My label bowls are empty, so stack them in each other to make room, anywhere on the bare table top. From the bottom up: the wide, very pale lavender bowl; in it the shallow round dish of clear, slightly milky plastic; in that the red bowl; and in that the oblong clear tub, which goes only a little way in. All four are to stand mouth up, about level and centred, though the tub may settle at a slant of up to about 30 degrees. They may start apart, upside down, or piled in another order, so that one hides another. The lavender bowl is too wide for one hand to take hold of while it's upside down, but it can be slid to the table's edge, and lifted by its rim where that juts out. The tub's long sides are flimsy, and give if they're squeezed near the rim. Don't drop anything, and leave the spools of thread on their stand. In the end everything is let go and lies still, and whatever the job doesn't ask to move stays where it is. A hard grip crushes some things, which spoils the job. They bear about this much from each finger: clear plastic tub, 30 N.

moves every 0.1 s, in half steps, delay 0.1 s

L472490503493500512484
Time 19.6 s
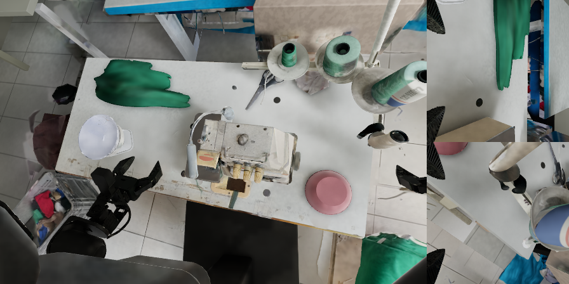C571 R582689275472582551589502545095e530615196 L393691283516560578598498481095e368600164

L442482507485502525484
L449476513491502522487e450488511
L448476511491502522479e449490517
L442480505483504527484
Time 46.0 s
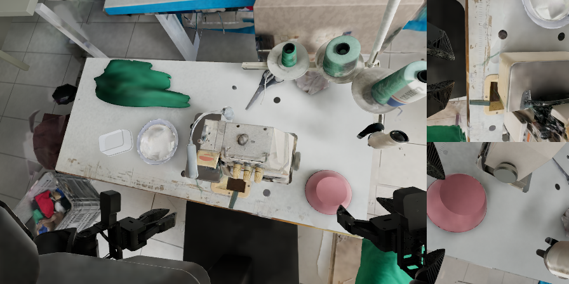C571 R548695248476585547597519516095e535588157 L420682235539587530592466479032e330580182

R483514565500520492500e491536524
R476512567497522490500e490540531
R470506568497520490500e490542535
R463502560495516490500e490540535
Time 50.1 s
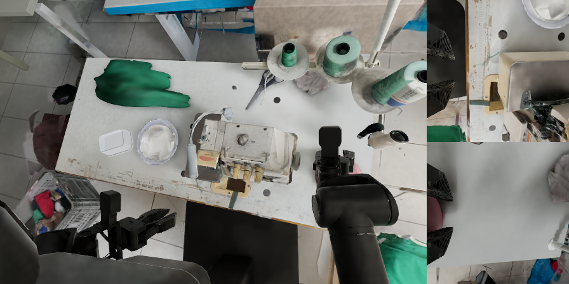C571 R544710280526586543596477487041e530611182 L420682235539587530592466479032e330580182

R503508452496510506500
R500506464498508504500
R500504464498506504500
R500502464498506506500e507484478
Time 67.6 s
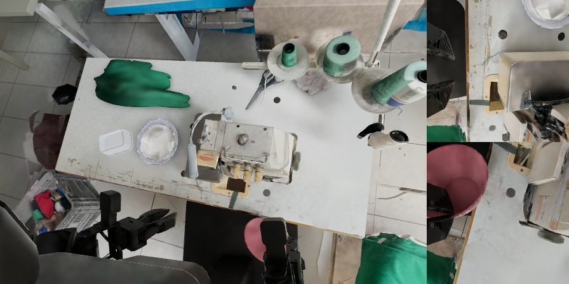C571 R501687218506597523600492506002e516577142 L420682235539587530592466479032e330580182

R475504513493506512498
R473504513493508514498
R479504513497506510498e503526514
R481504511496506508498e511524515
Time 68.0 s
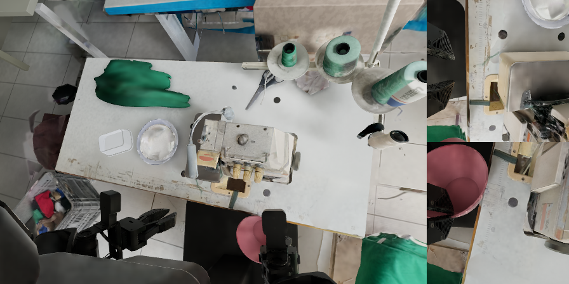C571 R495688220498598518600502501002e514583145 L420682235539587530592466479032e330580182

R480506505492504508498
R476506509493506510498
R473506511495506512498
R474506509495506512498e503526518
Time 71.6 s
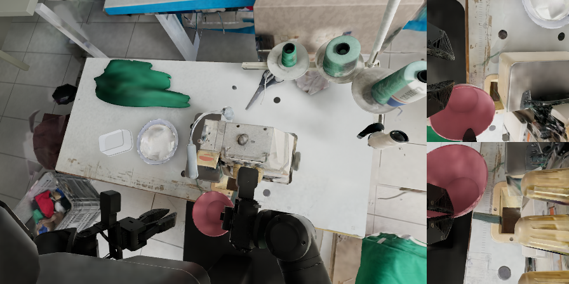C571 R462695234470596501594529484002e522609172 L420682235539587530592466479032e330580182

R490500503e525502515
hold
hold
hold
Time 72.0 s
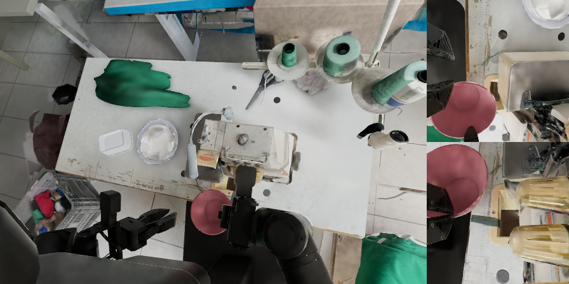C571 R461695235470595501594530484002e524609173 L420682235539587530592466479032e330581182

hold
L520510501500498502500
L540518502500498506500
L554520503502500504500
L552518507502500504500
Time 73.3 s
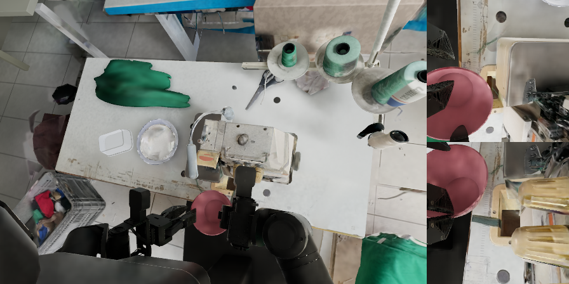C571 R461695234470595501594530484002e524609174 L432692238535588531593470480030e344596179

L506512504500502500494
L504512504
L504512504
L502508502500500500475
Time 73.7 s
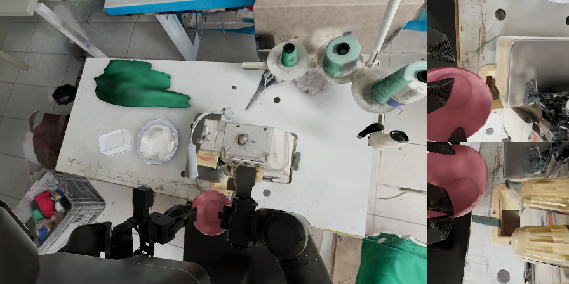C571 R461695234470595501594530484002e524609174 L433694238535588531593470479025e345598179

L502502500500500500476
L502500500500500500483
L506498498
L506498498
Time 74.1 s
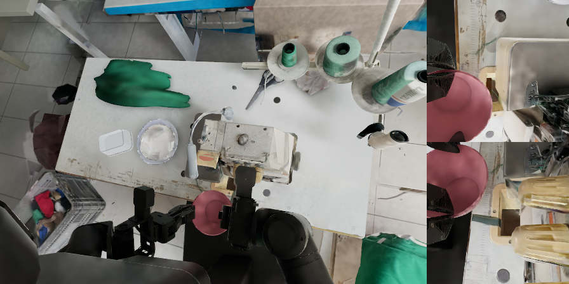C571 R461695234471596500594529484002e524609174 L433695239534589531593471480003e345598179

L506498498
L506498498
L506498498
L506498498
L506498498
L506498498
L506498498
L506498498
L506498498
R498500500500500502518 L506498498
R498500500500500502518 L506498498
R498500500500500500515 L504498498
R500500502500500500506
L494502502
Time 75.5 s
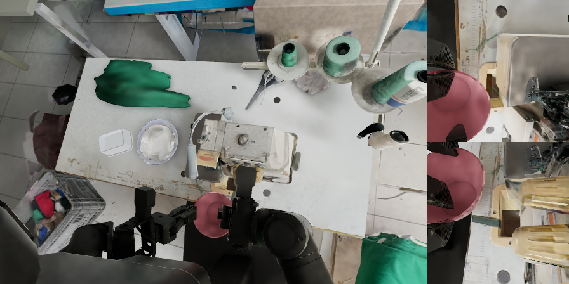C571 R461695234470595500594530484019e524609174 L434694238536588531593469479003e346598179

L494502502
L494502502
L496502502
R502500500500500498510 L496502502
R502500500500500498510
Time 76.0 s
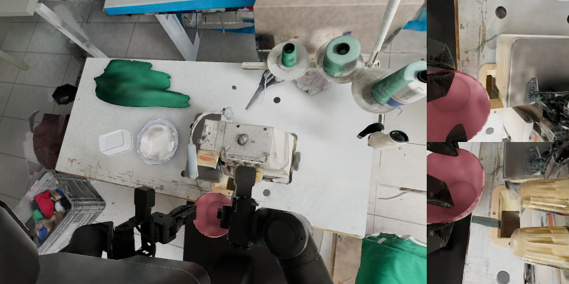C571 R461695234470595500594530484021e524609174 L434694238536588531593470480003e346598179

R500500500500500500508
hold
hold
hold
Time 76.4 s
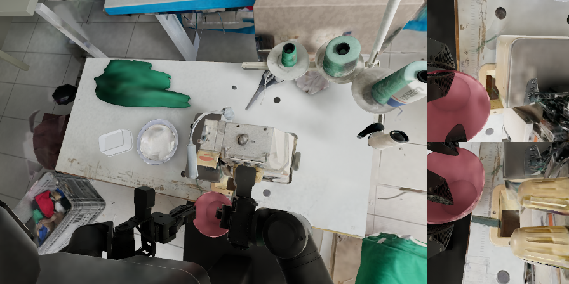C571 R461695234470595500594530484029e525608173 L434695238535588531593470480003e346598179

hold
R510480497500500506500
R518458493501500512500
R527458489501500516500
R527466483501500520500
R523486485501500510500
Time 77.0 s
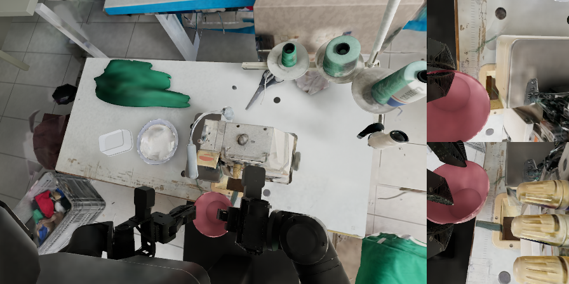C571 R464687234457590502589542484029e530605171 L434695238535588531593470479003e346598179

R513498489
R500500494
hold
hold
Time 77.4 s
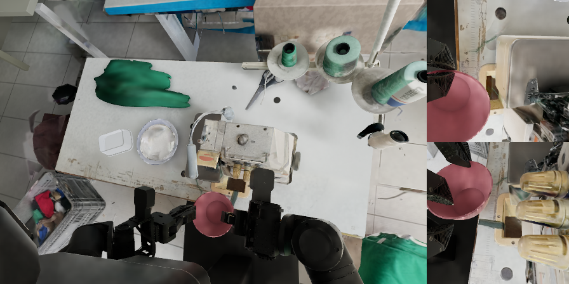C571 R465686233457590502589542484029e533603170 L433695238535588531593470479003e345598180

L470494502
L440490505
L426486506
L456490502
L456492500
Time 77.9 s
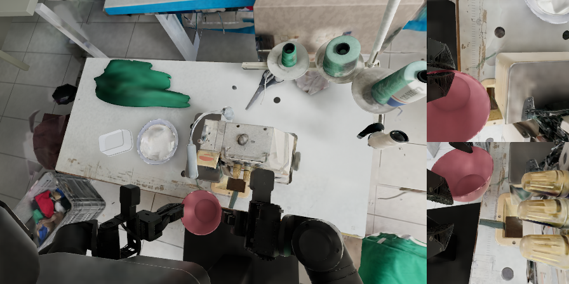C571 R465686232457590502589542484029e533603170 L422693240535589531593471479003e336590182

L446486503
L426486506
L456492500
L454492500
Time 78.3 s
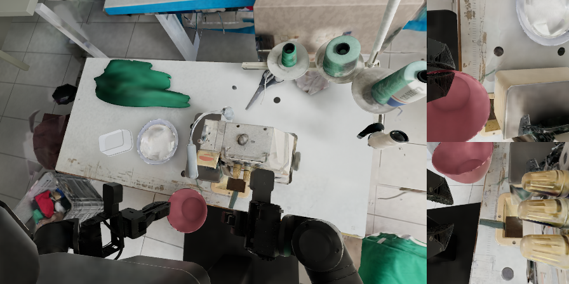C571 R465686232457590501589542484029e533603170 L411691241535588531593471479003e329581185

L444488503
L426488508498500502498e465442520
L456492500e482466507
L456492510
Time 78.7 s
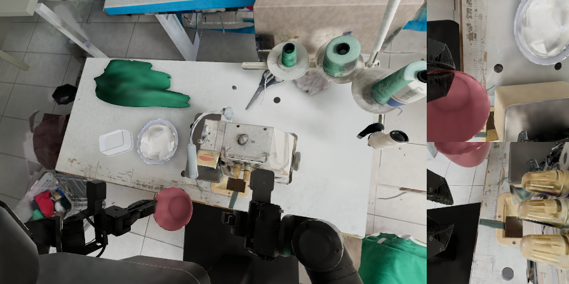C571 R465686232457590501589542484029e533603170 L399689243534589531594471480003e323573189

L449488519
L431490530
L457496514
L463496524
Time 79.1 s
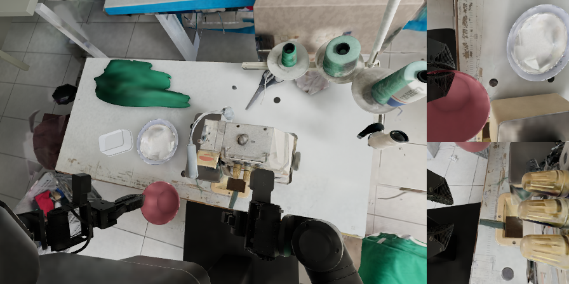C571 R465686232457590501589542484029e533603170 L389687248534589531593471479003e319566193

L462494538
L449492557
L470496534
L480498539
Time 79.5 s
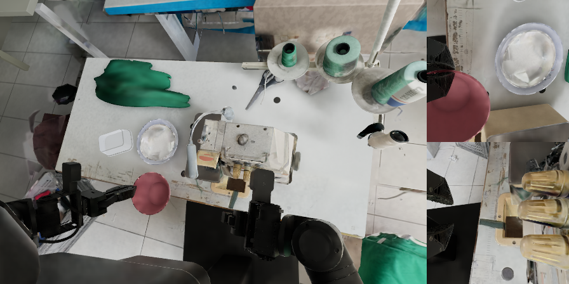C571 R465686232457590501589542484029e533603170 L382686256535589531593471480003e318564198

L483500553
L476496575
L487496549
L494498546
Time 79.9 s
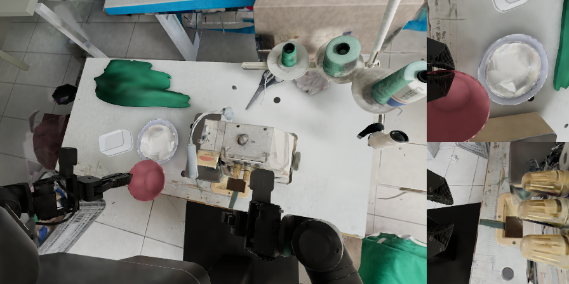C571 R465686232457590501589542484029e533603170 L378685267534589531593471480003e316564206

L497502554
L492500579
L495498552e503518524
L499496554e508532508
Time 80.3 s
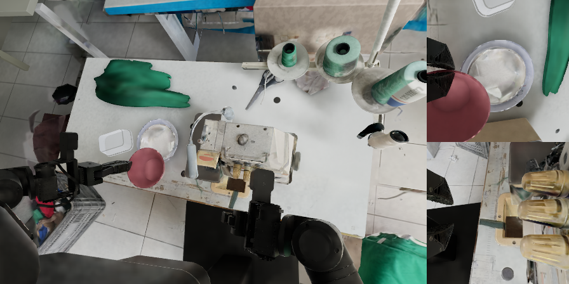C571 R465686232457590501589542484029e533603170 L377686276534589530593471480003e316566213

L501500562
L500496578
L503494560
L505496548
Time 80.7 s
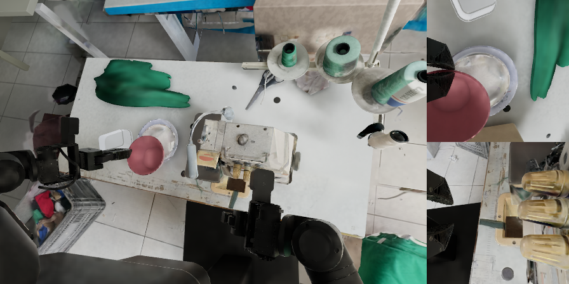C571 R465686232457590501589542484029e533603170 L376686288534589530594471480003e319574215

L504498538
L504498540
L504498532
L505500524
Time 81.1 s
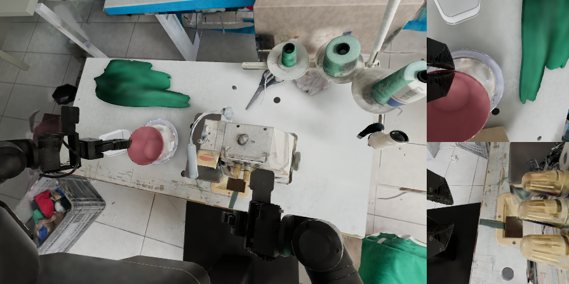C571 R465686232457590501589542484029e533603170 L376686295534589530594471480003e321579217

L503500520
L505500516
L505500514
L505502512
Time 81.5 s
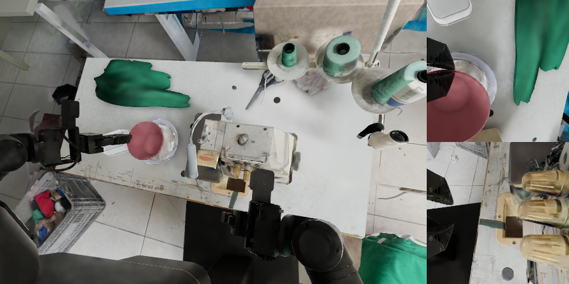C571 R465686232457590501589542484029e533603170 L376686299534589530594471480003e322581219

L505502512
L507500510
L506500504
L506502500
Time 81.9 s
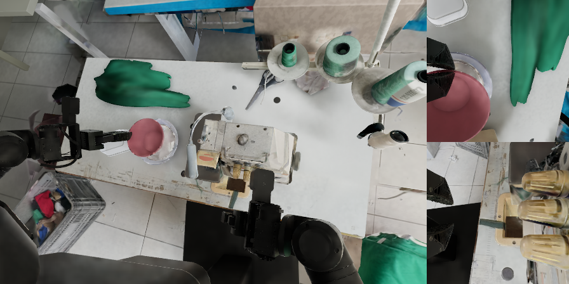C571 R465686232457590501589542484029e533603170 L376685301534589530594471480003e323583220

L506502496
L506502496
L506502496
L506502498
L504502498
hold
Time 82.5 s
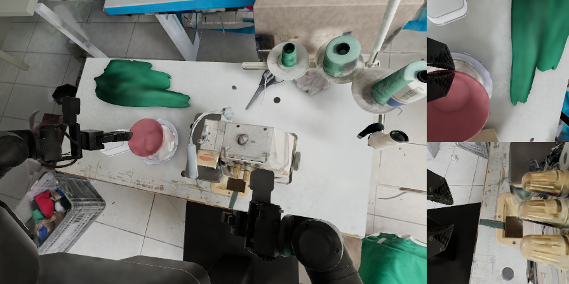C571 R465686232457590501589542484029e533603170 L377686300535589530593470480003e323583220

hold
hold
L500518502
L500534502500500502498
L504532502
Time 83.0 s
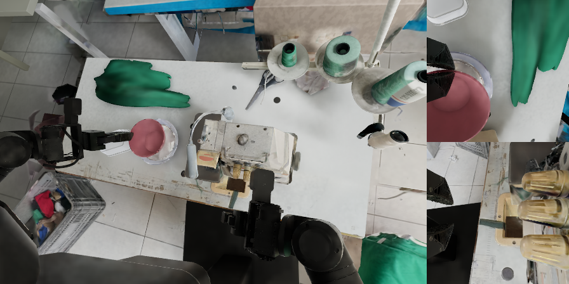C571 R465686232457590501589542484029e533603170 L376689300534589530594471480003e324585220

L504524504
L500522506502500500498
L500520504
L500516502
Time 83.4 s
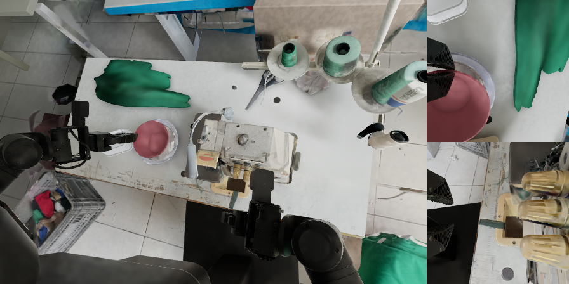C571 R465686232457590501589542484029e533603170 L377694301534589531594471479003e326588220

L500512504
L500506504
L500508502
L500510502
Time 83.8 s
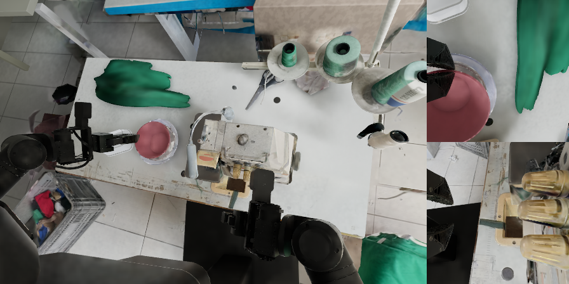C571 R465686232457590501589542484029e533603170 L377696301534589531594471479003e327590220

L500514502
L500508504
hold
hold
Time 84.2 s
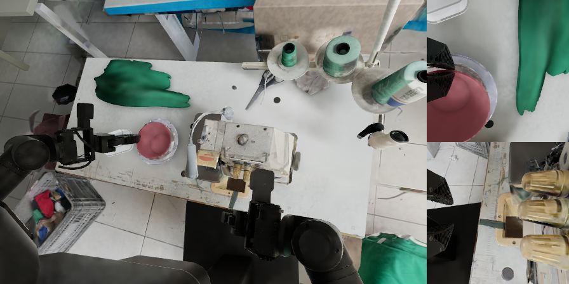C571 R465686232457590501589542484029e533603170 L377698301534589531593471479003e327591220

L500500502502500500524
L498500502502500500524
L500500496500500500520
L498500498500500502509
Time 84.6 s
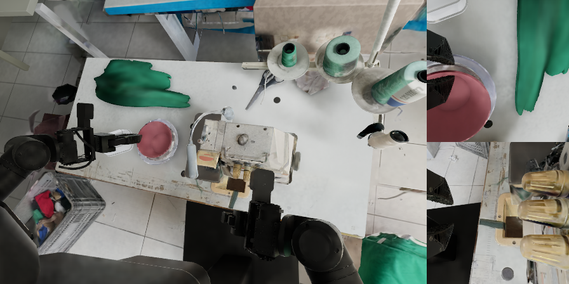C571 R465686232457590501589542484029e533603170 L377698301534589531593471479023e328591220

hold
hold
hold
hold
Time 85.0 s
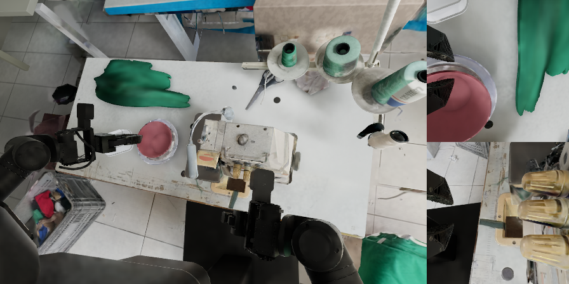C571 R465686232457590501589542484029e533603170 L377698301534589531594472479026e326588220

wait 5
L483468489500502500500
L469436478502506500500
L453456486506520504511
L453494490506534506511
L454512494506536508516
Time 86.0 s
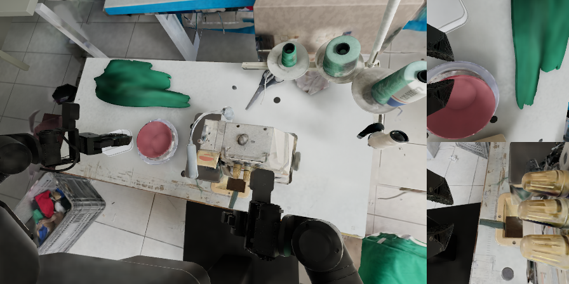C571 R465686232457590501589542484029e533603170 L370690298537588529590474465034e321580220

L454512502508534508511
L458512502506536506516
L456514502506536506511
L456512506508534508516
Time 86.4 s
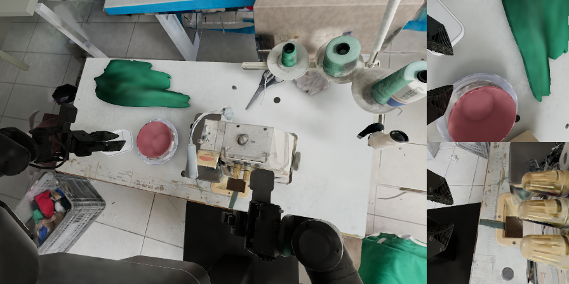C571 R465686232457590501589542484029e533603170 L361692298540588524578481441050e320578222

L456512502508534508511
L458512502508536506516
L454514502508536506511
L456514504508534506516
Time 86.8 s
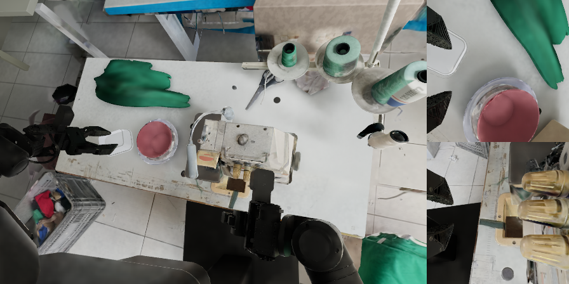C571 R465686232457590501589542484029e533603170 L353694299541589519562488423064e321578223

L460514502506534506511
L462514504506532506516
L468512506506526504512
L476510503506522502508
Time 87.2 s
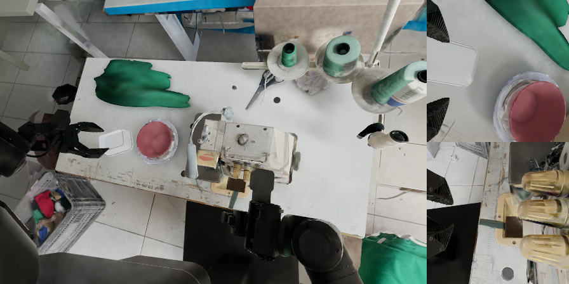C571 R465686232457590501589542484029e533603170 L345697299542590513541494409080e322581225

L486506503504510502500
L490506503502508502509
L490504501502512502509
L488504503502510500507
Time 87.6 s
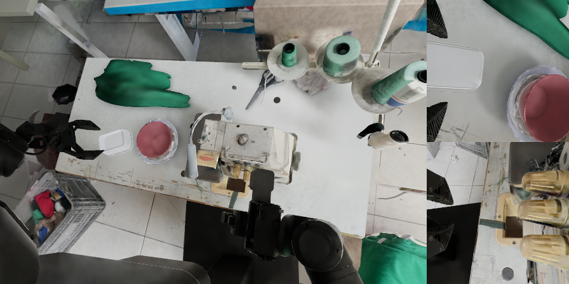C571 R465686232457590501589542484029e533603170 L341698299541590511531498405091e324583227

L488506503502510500500
L490506503502510502500
L492506502502510502500
L494504502502508500500
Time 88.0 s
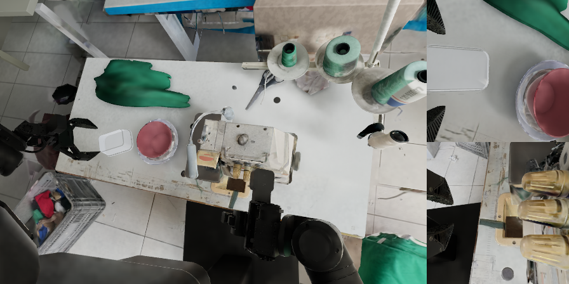C571 R465686232457590501589542484029e533603170 L339698299541591510524500403095e325585228

L498502502
hold
hold
hold
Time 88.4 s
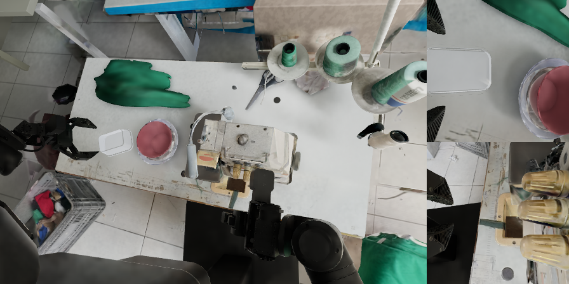C571 R465686232457590501589542484029e533603170 L338699300541591509522500402095e326586229

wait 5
L510522501
L518538505
L518532503
L510524507500498500495
L506524506500498502495
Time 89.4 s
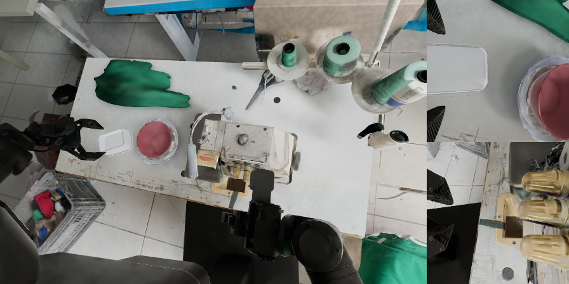C571 R465686232457590501589542484029e533603170 L340705300541591509522500403094e329591231

L512522503500500500495
L504510502500500500490
L500502502500500500490
L498500502500500500490
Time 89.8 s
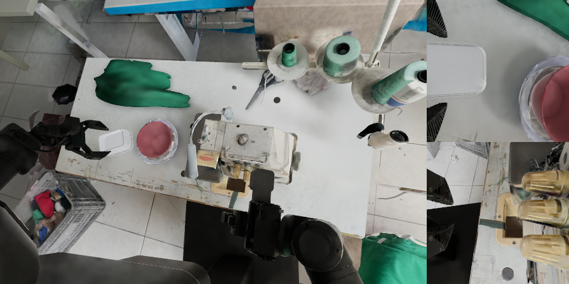C571 R465686232457590501589542484029e533603170 L342708300541591509522500403085e331593232

L498500500500500500490
L500500500500500500490
L500500500500500500490
L500500500500500500490
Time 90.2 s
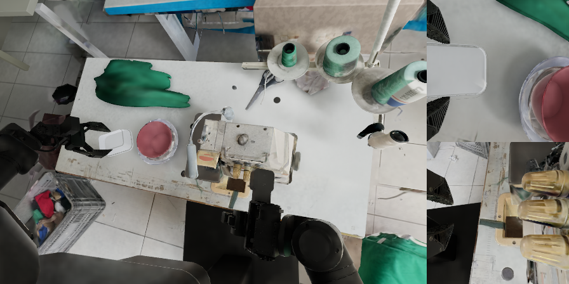C571 R465686232457590501589542484029e533603170 L342708301542590509522500403072e331593233

L500500500500500500490
L500500500500500500490
L500500500500500500495
L500500500500500500495
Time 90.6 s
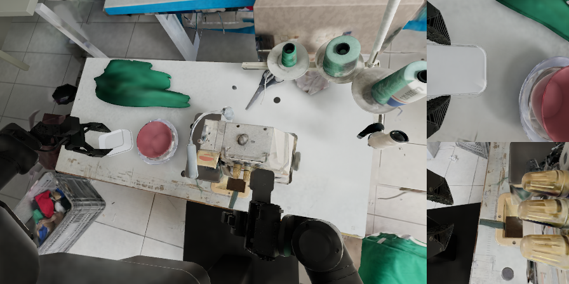C571 R465686232457590501589542484029e533603170 L342708301542590509522500402071e331593233

L500500500500500500495
L500500500500500500505
L500480500
L500460500
L494468500
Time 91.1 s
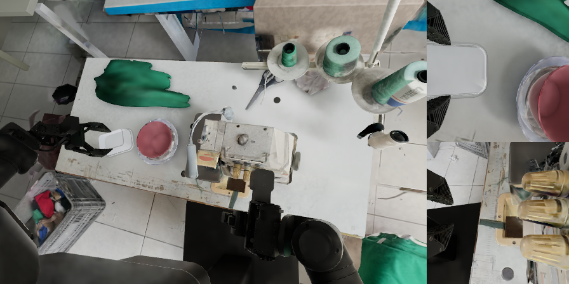C571 R465686232457590501589542484029e533603170 L343704301542590509522499403071e330591232

L496490498
hold
hold
hold
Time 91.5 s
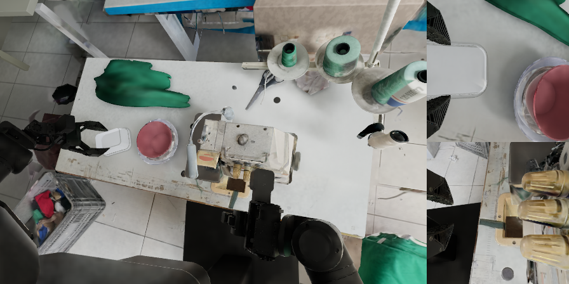C571 R465686232457590501589542484029e533603170 L342703300542590509522500402071e327588229

L499500486500484500500
L503500474500468500500
L502502456498464502500
L506502454498466500500
L505502452498466500500
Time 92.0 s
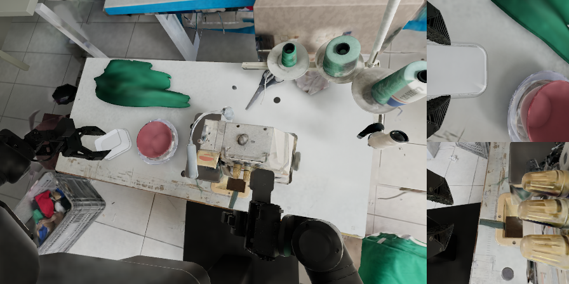C571 R465686232457590501589542484029e533603170 L343703297538590520544501410071e323583224

L504502456498466500500
L506502456496466500500
L504502458498464500500
L506502460498466500500
